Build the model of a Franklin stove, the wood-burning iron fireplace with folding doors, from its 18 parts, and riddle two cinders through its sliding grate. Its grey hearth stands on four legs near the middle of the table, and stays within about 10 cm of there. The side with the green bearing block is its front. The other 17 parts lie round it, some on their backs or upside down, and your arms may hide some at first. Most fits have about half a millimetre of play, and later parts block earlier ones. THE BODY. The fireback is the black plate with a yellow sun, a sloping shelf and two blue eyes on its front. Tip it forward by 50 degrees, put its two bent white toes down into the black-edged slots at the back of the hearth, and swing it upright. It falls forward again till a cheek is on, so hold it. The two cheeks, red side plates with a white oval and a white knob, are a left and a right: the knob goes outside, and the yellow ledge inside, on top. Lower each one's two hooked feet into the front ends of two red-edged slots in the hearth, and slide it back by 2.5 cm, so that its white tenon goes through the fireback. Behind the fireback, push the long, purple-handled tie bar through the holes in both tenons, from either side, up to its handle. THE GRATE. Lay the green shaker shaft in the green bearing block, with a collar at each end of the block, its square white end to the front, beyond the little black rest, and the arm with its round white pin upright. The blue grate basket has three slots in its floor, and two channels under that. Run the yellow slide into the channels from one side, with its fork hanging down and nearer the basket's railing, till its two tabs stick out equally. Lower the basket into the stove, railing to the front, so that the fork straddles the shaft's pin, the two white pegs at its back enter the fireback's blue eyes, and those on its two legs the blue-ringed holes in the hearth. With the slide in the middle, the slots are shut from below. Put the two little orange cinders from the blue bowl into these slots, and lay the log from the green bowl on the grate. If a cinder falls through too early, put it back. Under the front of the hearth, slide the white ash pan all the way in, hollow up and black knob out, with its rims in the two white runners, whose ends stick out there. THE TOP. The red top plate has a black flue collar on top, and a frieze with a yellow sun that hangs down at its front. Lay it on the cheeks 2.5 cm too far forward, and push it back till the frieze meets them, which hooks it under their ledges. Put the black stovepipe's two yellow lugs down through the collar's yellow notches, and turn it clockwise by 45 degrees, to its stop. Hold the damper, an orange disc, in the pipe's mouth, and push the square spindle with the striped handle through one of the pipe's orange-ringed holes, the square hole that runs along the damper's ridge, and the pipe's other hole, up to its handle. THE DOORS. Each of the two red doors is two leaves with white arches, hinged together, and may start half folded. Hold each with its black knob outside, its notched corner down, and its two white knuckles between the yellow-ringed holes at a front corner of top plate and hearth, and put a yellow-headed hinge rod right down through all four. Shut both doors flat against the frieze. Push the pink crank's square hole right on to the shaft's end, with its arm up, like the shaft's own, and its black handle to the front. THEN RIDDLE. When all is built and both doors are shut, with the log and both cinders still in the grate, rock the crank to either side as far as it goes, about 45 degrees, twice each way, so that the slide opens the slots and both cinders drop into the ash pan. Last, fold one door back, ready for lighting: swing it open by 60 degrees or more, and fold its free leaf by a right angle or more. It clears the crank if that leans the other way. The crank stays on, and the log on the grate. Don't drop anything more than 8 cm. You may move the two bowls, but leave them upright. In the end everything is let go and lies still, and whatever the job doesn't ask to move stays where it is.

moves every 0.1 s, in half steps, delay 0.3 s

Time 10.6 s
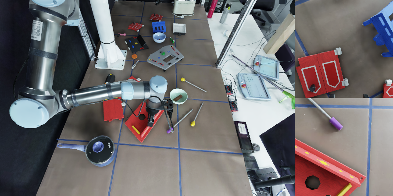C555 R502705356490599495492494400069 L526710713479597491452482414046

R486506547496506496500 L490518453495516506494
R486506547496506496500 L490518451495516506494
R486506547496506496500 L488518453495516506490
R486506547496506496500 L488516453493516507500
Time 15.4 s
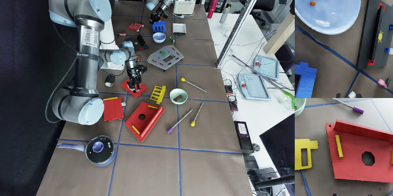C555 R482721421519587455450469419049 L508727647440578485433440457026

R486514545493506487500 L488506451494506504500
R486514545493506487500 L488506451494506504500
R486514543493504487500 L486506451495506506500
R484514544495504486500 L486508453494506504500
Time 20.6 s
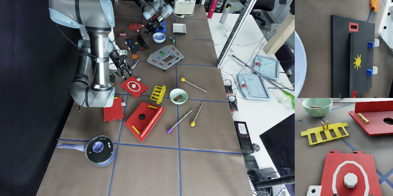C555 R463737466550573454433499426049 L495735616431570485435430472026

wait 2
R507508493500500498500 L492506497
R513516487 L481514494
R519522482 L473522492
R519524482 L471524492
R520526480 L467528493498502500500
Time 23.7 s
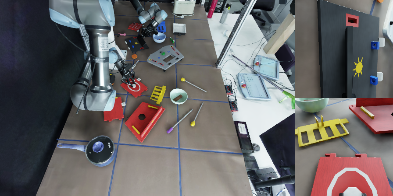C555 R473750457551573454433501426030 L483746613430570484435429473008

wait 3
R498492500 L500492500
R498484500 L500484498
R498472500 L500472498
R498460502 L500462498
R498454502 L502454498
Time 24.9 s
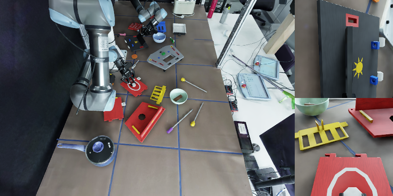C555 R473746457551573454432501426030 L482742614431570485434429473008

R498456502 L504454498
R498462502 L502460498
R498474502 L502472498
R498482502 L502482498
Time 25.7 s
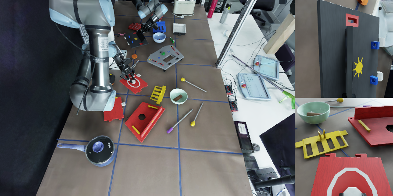C555 R473737457551573454432500426030 L482733613431570485434429473008

L502496498
hold
hold
hold
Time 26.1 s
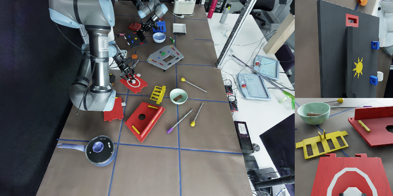C555 R473736457551573454432501426030 L482732614431570485434429473008

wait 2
L502492500500502496492
L502484498499502492492
L506474496497504486492
L509468493496504480492
L511462491496504478492
L513460489496504476492
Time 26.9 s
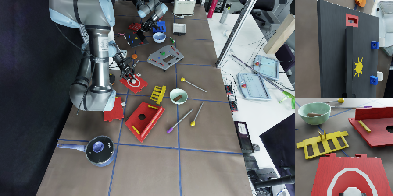C555 R473736457551573454433501426030 L482731613431571484434430474008

L517460487496504476492
L519462484494504476492
L521462482494504476492
L520464480494504476492
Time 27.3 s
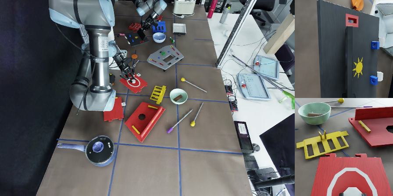C555 R473736457551573454433501426030 L484727612437576484427435476008

L522464478494502476492
L522466478496502476492
L524466476496500476492
L524466476496500476492
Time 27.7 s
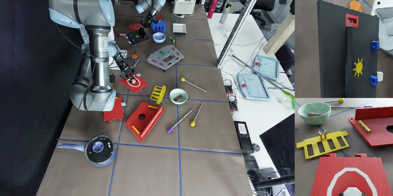C555 R473736457551573454433501426030 L486722609445582483421442479008

L526468474496500476492
L524468474494500476492
L524468474496500476492
L524470472496500476492
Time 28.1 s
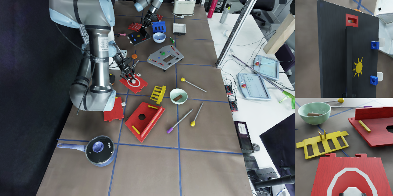C555 R473736457551573454433501426030 L489718606453586482416450480008

L524470470496498476492
L523470468496498476492
L523470468496498476492
L523470468496498478492
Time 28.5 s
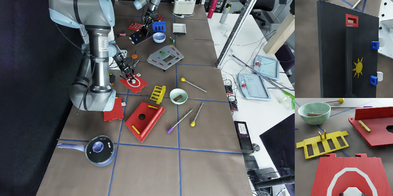C555 R473736457551573454433501426030 L492714603462590480411458481008

L523472468496500478492
L523472468496500476492
L523472468496500476492
L521472468496498476492
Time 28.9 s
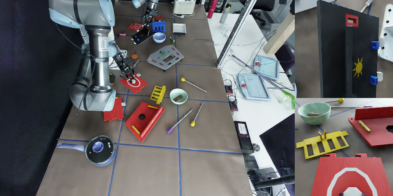C555 R473736457551573454433501426030 L495710600471593479408467481008

L523472466498498476492
L523472466498498474492
L523472466498500474492
L523472466498500474492
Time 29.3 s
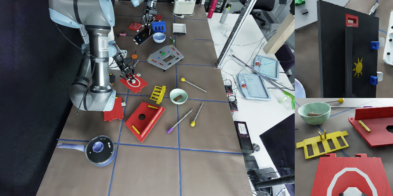C555 R473736457551573454433501426030 L498707596480595477405475481008

L523474466498500472492
L523474466500500472492
L523474466500500472492
L523474466500500472492
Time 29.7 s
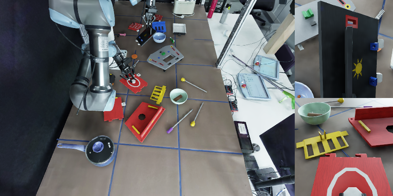C555 R473736457551573454433501426030 L501703592490597476403486481008

L523474466500502470492
L523474464500502470492
L523476464499502468492
L523476464499504468492
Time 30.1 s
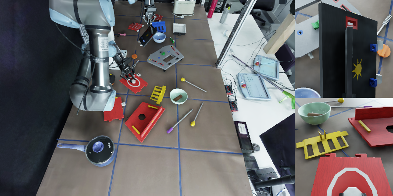C555 R473736457551573454433500426030 L504700588502597476402497481008

L525476464499504468492
L525476464501504468492
L525478464501506466492
L525478464501506466492
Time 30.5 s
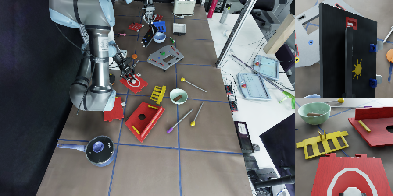C555 R473736457551573454433500426030 L507697584514596475402510482008

L525480464501508464492
L527480464501508464492
L527480462501510464492
L529480461499510464492
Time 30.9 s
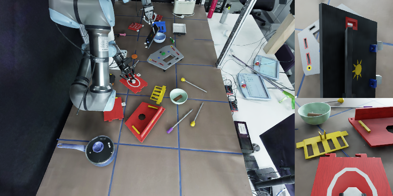C555 R473736457551573454433500426030 L510694579527593475404523484008

L529482459499512464492
L529484459499512464492
L531486461501514462492
L531490461501514462492
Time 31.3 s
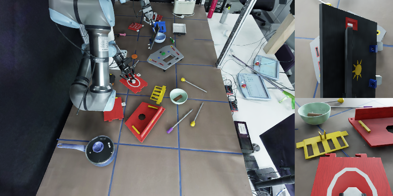C555 R473736457551573454433500426030 L513692575540588474408537487008

L531490461501516462492
L531492461501516462492
L533494461501516462492
L533496463499516464492
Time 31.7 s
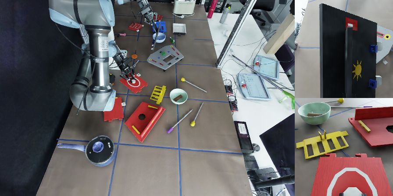C555 R473736457551573454433500426030 L517690570551581471414551492008

L533500463499516464492
L533502463499518464492
L533504465499518464492
L535506467499518466492
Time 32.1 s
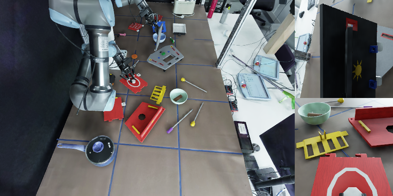C555 R473736457551573454433501426030 L520689566560573468422562497008

L535508467499518466492
L536510469499518466492
L535512467497518468492
L536514469497518468492
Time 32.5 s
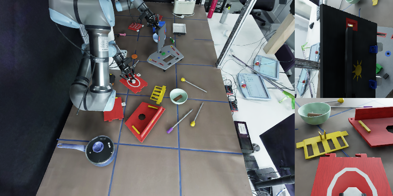C555 R473736457551573454433501426030 L525689561568562462433574502008

L536514469497516468492
L536514471497516468492
L536516473498516470492
L538518475496516470492
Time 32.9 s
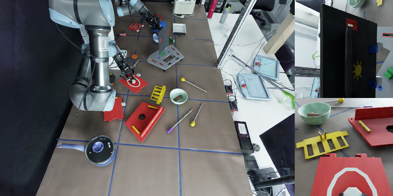C555 R473736457551573454433501426030 L529690557573552456444583506008

L538520475496514470492
L538522477496514470492
L536524477496514470492
L536524479496514470492
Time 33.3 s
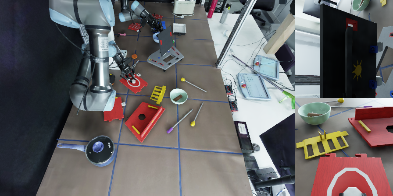C555 R473736457551573454433501426030 L533692554576543450456589509008

L534526479496512470492
L534526479496512472492
L531528483496512472492
L529530486494510472492
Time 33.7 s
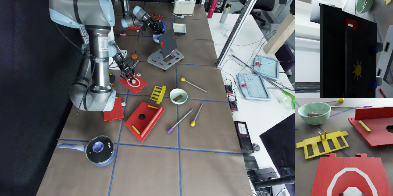C555 R473736457551573454433501426030 L538695550577532445467594509008

L525530488494510474492
L521530490494508476492
L519526492496508478492
L516522495497506482492
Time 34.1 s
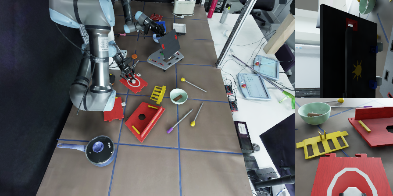C555 R473736457551573454433501426030 L541698548577522440479597509008

L512522497497504484492
L508522497497504486492
L506520500497502488492
L504520500497502488492
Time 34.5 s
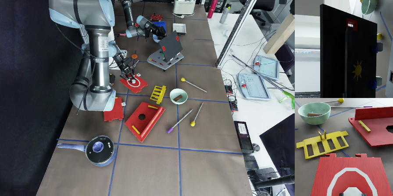C555 R473736457551573454433501426030 L544701547576514437488599507008

L502518502499502490492
L500518502499502492492
L498518502
L498516500
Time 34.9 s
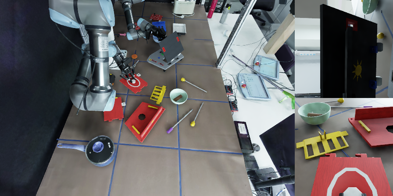C555 R473736457551573454433501426030 L545703546576509436493600506008

L498516500
L498514500
L498514502
L498512502
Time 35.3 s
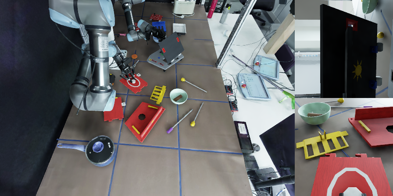C555 R473736457551573454433501426030 L545705547576507435496600506008

L496512502
L496512502
L496512500
L498512500
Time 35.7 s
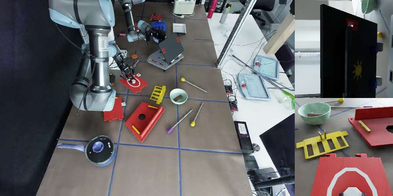C555 R473736457551573454433501426030 L545706547576507435496600506008

L498512500
L498510500
L498510502
L496510502
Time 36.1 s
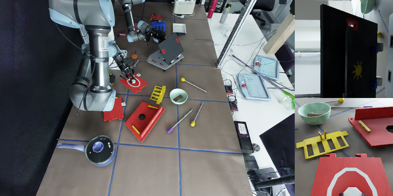C555 R473736457551573454433501426030 L544707547576507435496600506008

L496510502
L498508500
L498506500
L498504500
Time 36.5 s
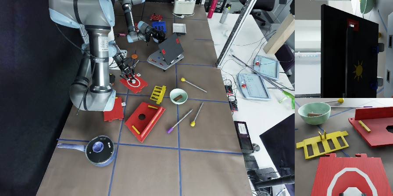C555 R473736457551573454433501426030 L544708547576507435496600506008

L498504500
L498504500
hold
hold
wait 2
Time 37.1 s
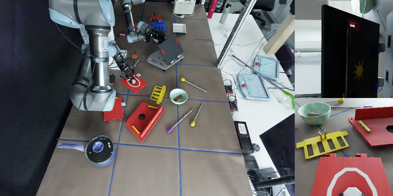C555 R473736457551573454433501426030 L544709547576507435496600506008

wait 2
L498502500498506500492
L494504500496512500492
L492506501494516500492
L492506505492518501492
L494504504494514500492
L496502504496510500492
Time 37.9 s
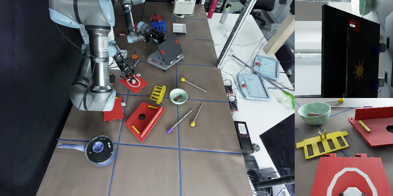C555 R473736457551573454433501426030 L543710547574506433496600505008

hold
L502500504
L502504504
L502506504
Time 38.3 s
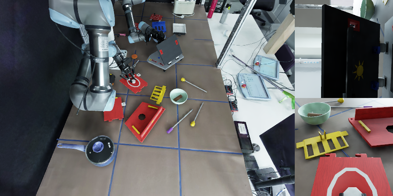C555 R473736457551573454433501426030 L542710547570505429496600503008

L502508504
L502508504
L502508502
L502508502
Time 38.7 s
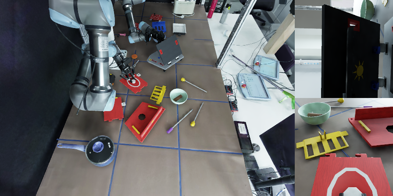C555 R473736457551573454433501426030 L542711547569505428496600502008

L500508500
L500510502
L500510500
L500510500
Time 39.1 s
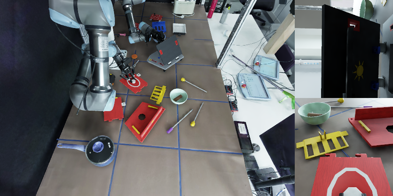C555 R473736457551573454433501426030 L542712547569505428496600502008

L498508500
L498508498502500502492
L500508498
L500508498504500504492
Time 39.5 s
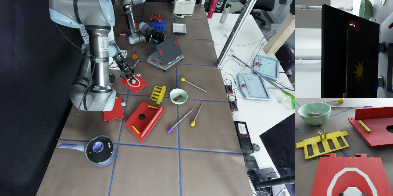C555 R473736457551573454433501426030 L543713548569504428496600502008

L500508498
L500506498504500504492
L502506498504500504492
L502506498506500505492
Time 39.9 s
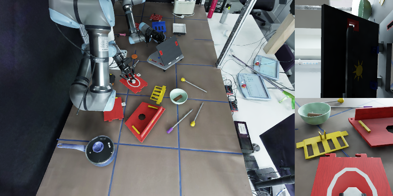C555 R473736457551573454433501426030 L543714547569505428495600503008

L504508498506500505492
L504508498506500505492
L504508498506500505492
L504504500
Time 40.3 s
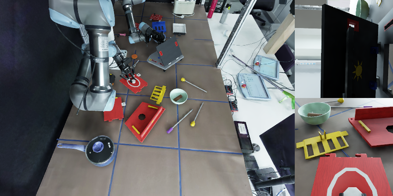C555 R473736457551573454433501426030 L542715547569508428494600505008

hold
hold
hold
hold
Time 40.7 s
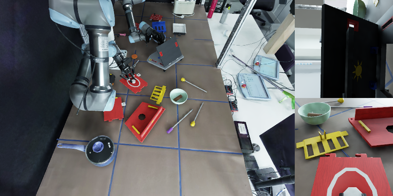C555 R473736457551573454433501426030 L543715547569511428492599507008

hold
hold
hold
hold
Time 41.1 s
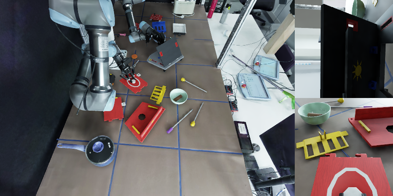C555 R473736457551573454433501426030 L543715547569512429491599508008

L500500500504500504492
L502500500507500507492
L502500500506500505492
L500500500506500505492
L504496496506500505492
L505492494509500507492
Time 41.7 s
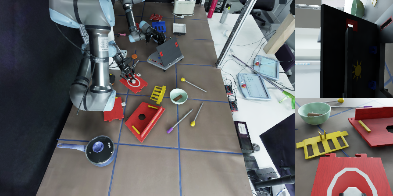C555 R473736457551573454433501426030 L543715547569514429490599509008

L509486489511500509492
L511484487511500511492
L513482485513500513492
L515480485515500513492
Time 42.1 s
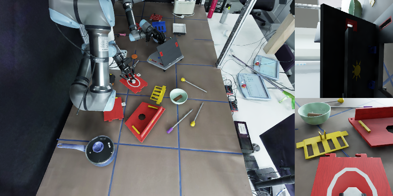C555 R473736457551573454433501426030 L544715546568518429487598512009

L515480483515500515492
L515482483517500515492
L515482483517500517492
L517482483517500517492
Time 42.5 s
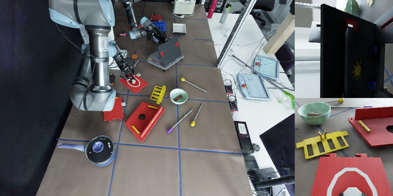C555 R473736457551573454433501426030 L545712545567524430483597517009

L516484481517500517492
L516484481517500517492
L516484481517500517492
L516486481517500517492
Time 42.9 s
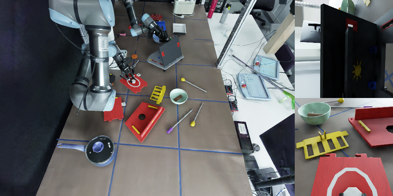C555 R473736457551573454433501426030 L547710543566532432477595523009

L518486480519500516492
L518486480519500516492
L518488478519500516492
L518488478517500517492
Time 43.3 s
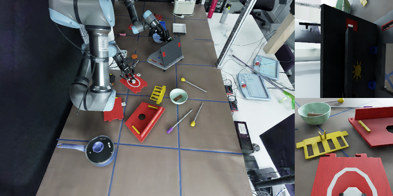C555 R473736457551573454433501426030 L549708541563542435471591530009

L518488480517500515492
L516490481517500515492
L513492485513500513492
L513494485513500511492
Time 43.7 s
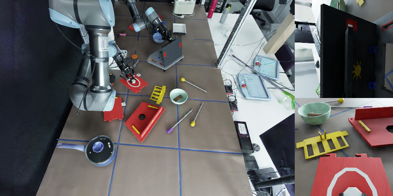C555 R473736457551573454433501426030 L551706538560552439464586538009

L513494485511500511492
L513494485511500509492
L511494487511500509492
L511496487509500509492
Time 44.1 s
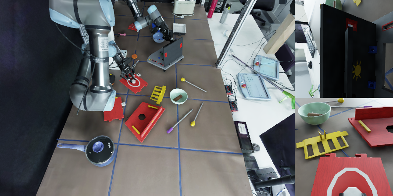C555 R473736457551573454433501426030 L553705536557559442460581543009

L509496489509500509492
L509496489509500507492
L507498491506500505492
L507498491506500505492
